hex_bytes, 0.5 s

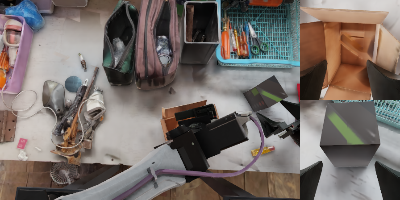R 369 640 96, -42 28 86, 90 1 44, 87. L 103 595 41, 31 89 34, 29 25 -92, 67. Camera 692, -2 98 19, 100 2 0

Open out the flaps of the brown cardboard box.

81E8038957E98297FD00080080080080080080037E
